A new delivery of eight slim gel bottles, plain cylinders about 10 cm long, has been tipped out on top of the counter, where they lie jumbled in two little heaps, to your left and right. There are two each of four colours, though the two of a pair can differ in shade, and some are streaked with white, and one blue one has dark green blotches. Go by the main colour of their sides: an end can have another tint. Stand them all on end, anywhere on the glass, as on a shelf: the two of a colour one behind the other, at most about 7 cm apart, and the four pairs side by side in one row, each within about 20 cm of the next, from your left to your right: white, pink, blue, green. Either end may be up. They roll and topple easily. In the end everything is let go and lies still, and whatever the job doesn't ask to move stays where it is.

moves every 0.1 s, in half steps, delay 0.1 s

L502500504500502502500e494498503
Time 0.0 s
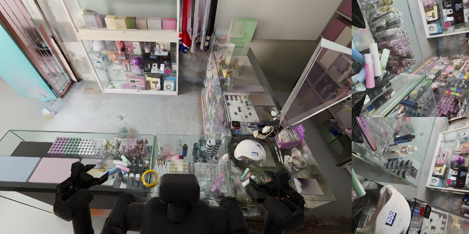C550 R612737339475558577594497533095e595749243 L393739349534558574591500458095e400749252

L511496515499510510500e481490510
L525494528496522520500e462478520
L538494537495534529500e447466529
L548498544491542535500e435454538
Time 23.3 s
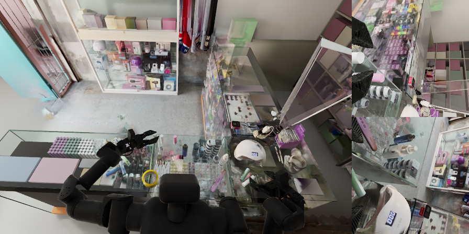C550 R612737339475558577594497533095e595749243 L468743410583521552553501415039e376718299

L479506472517512529500e482464484
L474514460520516536500e480452480
L471520450522522544500e478442476
L466528441523526552500e480432476
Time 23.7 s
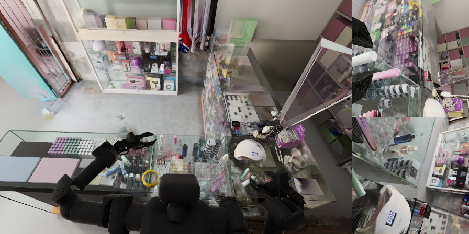C550 R612737339475558577594497533095e595749243 L463745404581534548541524412039e373710296

L461534431524532558500e481424474
L455540424522536562500e485416473
L446548419518538565500e492412475
L436546418514542567500e498408476
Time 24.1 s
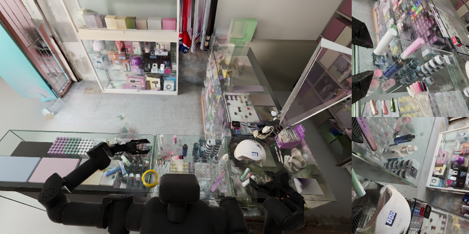C550 R612737339475558577594497533095e595749243 L454753390570561538503550413039e369694291

L430552414511544569500e504408484
L420550415507544570500e511410485
L412542420502542568500e517412486
L407532428502540566500e521418490
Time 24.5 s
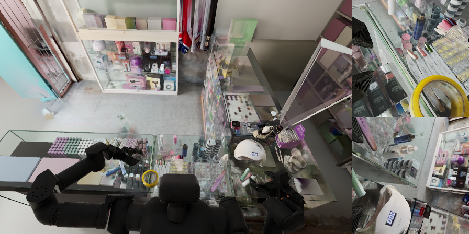C550 R612737339475558577594497533095e595749243 L440762375546585527457547423039e370678288

L409522434500540562500e525424492
L414512444497536555500e526434496
L423504455496530547500e524444498
L435500466498524538500e522456500
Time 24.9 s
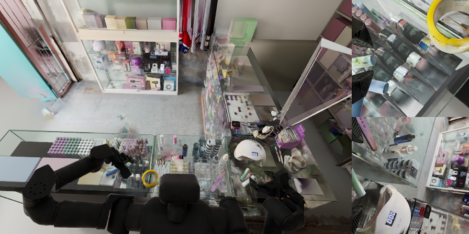C550 R612737339475558577594497533095e595749243 L419766362506598519419516444039e375661286

L452498476497518528500e518468500
L472500485498510516500e510482503
L489500493499504508500e504492502
L497502494
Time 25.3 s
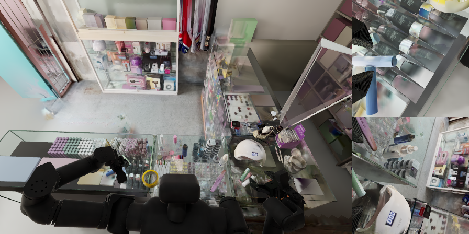C550 R612737339475558577594497533095e595749243 L411766358491598519412501453039e378655286

hold
hold
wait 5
L498512500
L498524500
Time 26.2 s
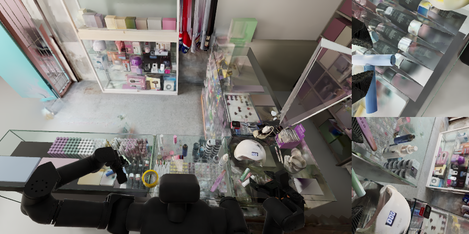C550 R612737339475558577594497533095e595749243 L410766357490598518412500453039e378655286

L502530496498502498500
L502520496
L498520500
L498526504
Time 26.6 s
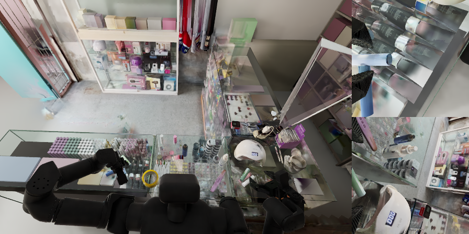C550 R612737339475558577594497533095e595749243 L410770357490598518411500454039e377657288

L498526504
L498520504
L498518504
L498514502
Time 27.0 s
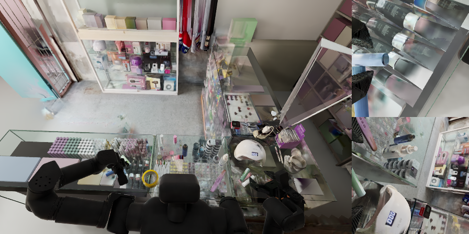C550 R612737339475558577594497533095e595749243 L410775358490598518411500454039e376661290

L500510502
L500504502500498498461
L500500502500500498461
L498500502500500500471
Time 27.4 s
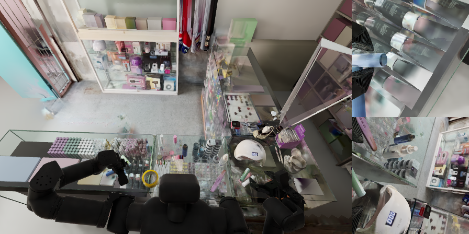C550 R612737339475558577594497533095e595749243 L410777358491598518411500454025e375662291

L498500500500500500481
L498500500502500500481
L498500500500500500481
L500472498
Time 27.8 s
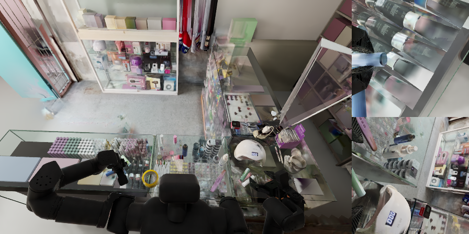C550 R612737339475558577594497533095e595749243 L409777358491598518411500454020e375662290

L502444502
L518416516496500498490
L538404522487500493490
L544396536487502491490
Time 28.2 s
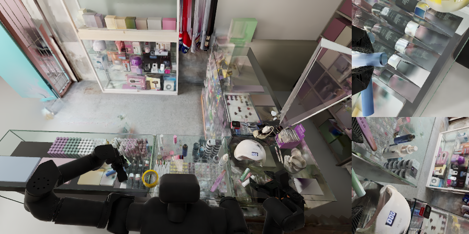C550 R612737339475558577594497533095e595749243 L413765358493599512412499453020e378657289

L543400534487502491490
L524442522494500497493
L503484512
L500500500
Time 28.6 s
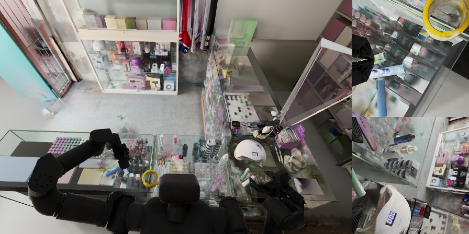C550 R612737339475558577594497533095e595749243 L419749363498600505411500453000e381653294

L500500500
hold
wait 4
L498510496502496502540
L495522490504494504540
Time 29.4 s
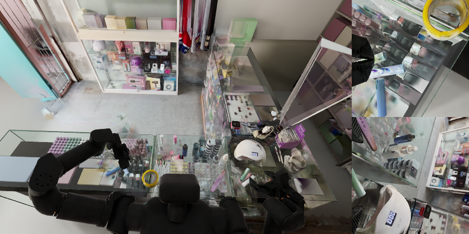C550 R612737339475558577594497533095e595749243 L419750363497600505412500453004e381653294

L495526486504494504532
L497526486504492502514
L499516490504494500505
L499516490504496502500
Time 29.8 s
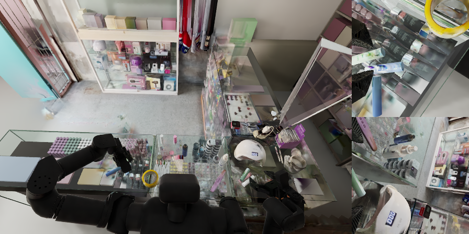C550 R612737339475558577594497533095e595749243 L418754361494599508415499448038e380653291

L497518492504494502500
L499520488502494502500
L497516492502496502500
L497514492502496502500
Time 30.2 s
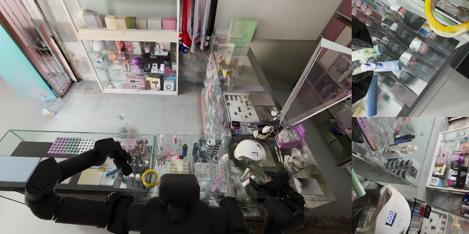C550 R612737339475558577594497533095e595749243 L417758359492599511417500445039e380654290

L497514492502496502500
L499512492502496502500
L499510494
L499510494502498502500
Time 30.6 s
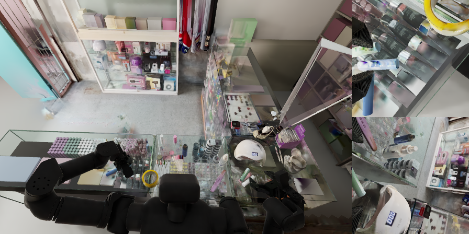C550 R612737339475558577594497533095e595749243 L417761358491599513418500442039e380654289

L498510496
L499508494500498500500
L498508496502496500500
L500508496
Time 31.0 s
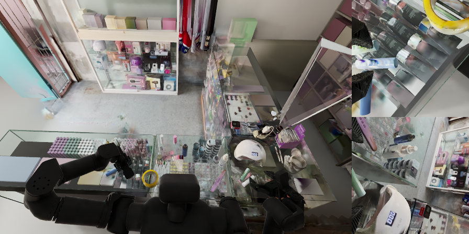C550 R612737339475558577594497533095e595749243 L416762358490599514419500441039e380654289

L499506494
L500506496500498502500
L498506498
L500506496
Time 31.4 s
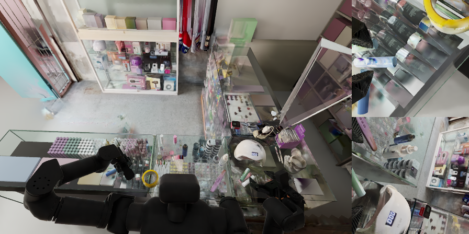C550 R612737339475558577594497533094e595749243 L416764357489598514420500439039e379654289

L500504498502498500500
L500504498
L500504496
L500504498
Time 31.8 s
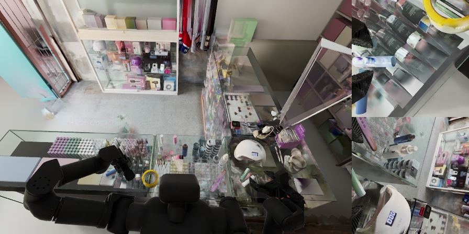C550 R612737339475558577594497533094e595749243 L416764357489598515421500439039e379654289

L500506498500498502500
L500506498
L502506496500500500500
L502504498502498500500
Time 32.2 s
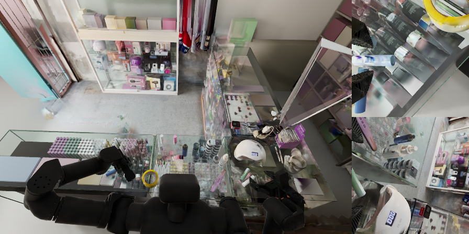C550 R612737339475558577594497533094e595749243 L415765356487598515422500438039e379654289

L502504496
hold
hold
hold
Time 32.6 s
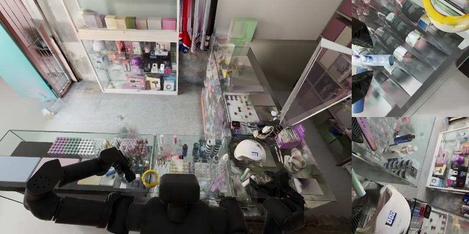C550 R612737339475558577594497533094e595749243 L416766356487598516422500437039e379654289

hold
L496512502
L494524505
L494530503
L496526500498502500500
L496526502
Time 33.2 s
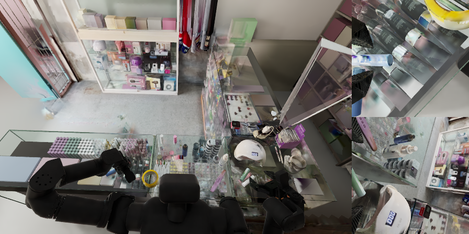C550 R612737339475558577594497533094e595749243 L415770357487598516422500438039e378656291

L496528504
L496524504
L498520502
L498520504
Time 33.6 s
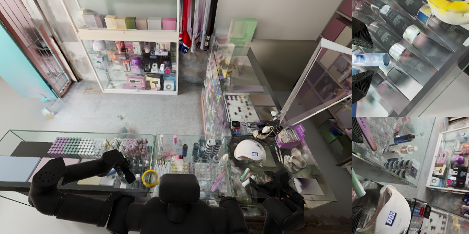C550 R612737339475558577594497533094e595749243 L414775357487598516421500438039e377659294

L498514502
L500508502
L500504502500500500461
L498502502500500500461
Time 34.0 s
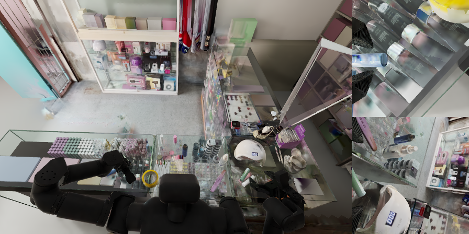C550 R612737339475558577594497533094e595749243 L414777357487598516421500438034e377661295

L498500502500498500471
L500500500500498500481
L500500500500500500481
L502500500500500500481
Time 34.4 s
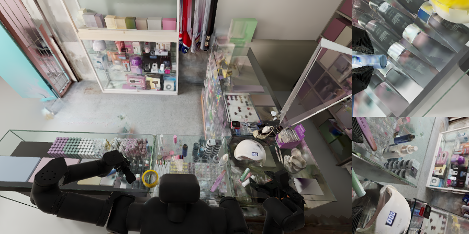C550 R612737339475558577594497533094e595749243 L414777358487598516422500438020e377661295

L500472500
L500444500
L505414508
L513398511
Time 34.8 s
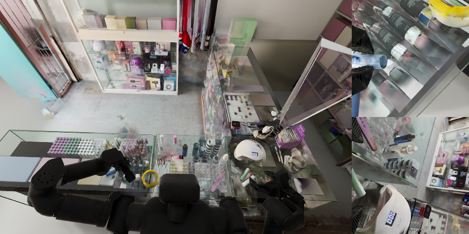C550 R612737339475558577594497533094e595749243 L414770357487598515422499438020e378657292

L516390519
L514390519
L507432515
L501476512
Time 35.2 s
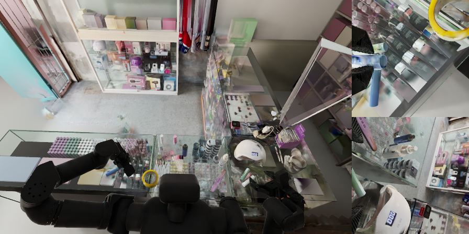C550 R612737339475558577594497533094e595749243 L417751358487598515422499438020e381650285

hold
hold
L504500502500500498490e500500500
L518506502497502492490e503496508
L540514502497502484490e508492519
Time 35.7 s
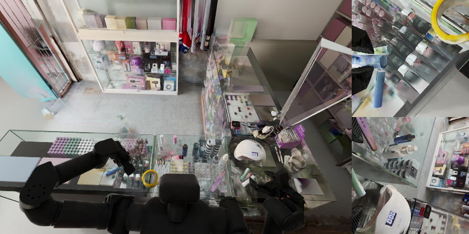C550 R612737339475558577594497533094e595749243 L419749359489598516421501438020e382649285

L558520503494502478490e513490531
L581526502491502471490e516490545
L601528505489500465490e519492556
L619526505488498459490e522496566
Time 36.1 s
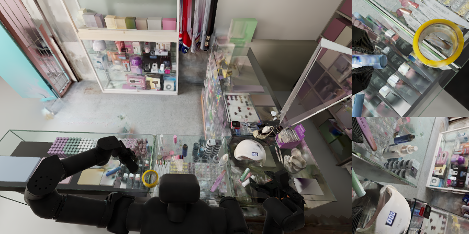C550 R612737339475558577594497533094e595749243 L434753360509599511422514439020e384648292

L635520509488496453490e527500576
L650514512485492449490e530508584
L660508519485488445490e533518589
L669500524484482441490e535530593
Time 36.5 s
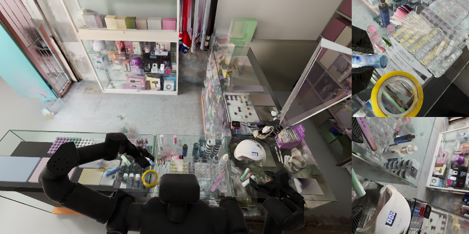C550 R612737339475558577594497533094e595749243 L465755363545589505436536433020e390648307

L668490532484476439490e535542593
L663482543482470439490e537554591
L652478554478464440490e539566589
L635480566478460442490e540576583
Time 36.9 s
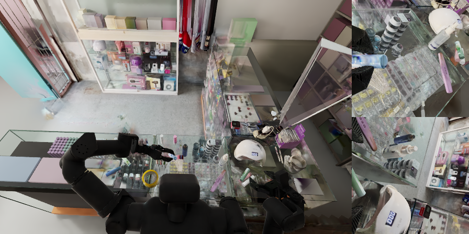C550 R612737339475558577594497533094e595749243 L500750373579560511473550418020e397657325

L612486576477454444490e539584575
L586496580473450448490e536590563
L560510583472450454490e533592551
L540522581472450460490e532590541
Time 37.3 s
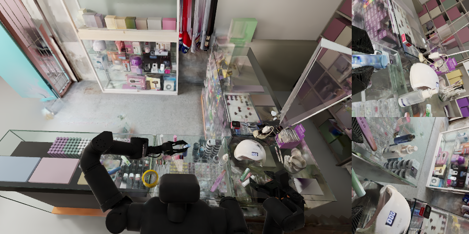C550 R612737339475558577594497533094e595749243 L521746392589528536525536410020e405673339

L519536577473450468490e529586531
L504546564473454474490e526580522
L495548551476458478490e521570514
L491546537478466484490e519558510
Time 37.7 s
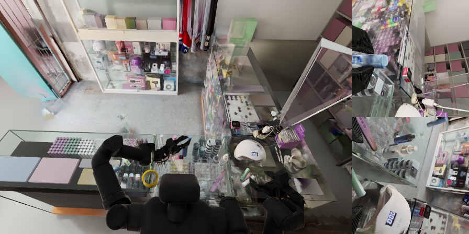C550 R612737339475558577594497533094e595749243 L523752408575519563562511422020e410689345

L492538523483476490490e513542505
L495522513491486493490e508526503
L500508502498496496490e504512502
hold
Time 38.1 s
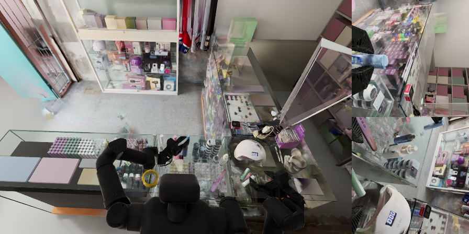C550 R612737339475558577594497533094e595749243 L522758412566520572574499432020e412697346

hold
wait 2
L500506502
L500512502
L500514500
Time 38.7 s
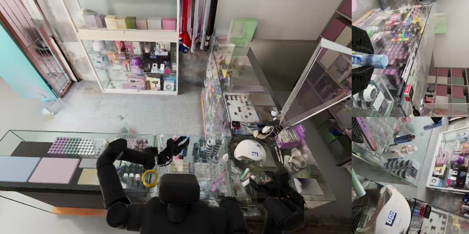C550 R612737339475558577594497533094e595749243 L522759413566520572574499432020e413698347

L502512498
L500508498
L500506498
L500504500500500500521
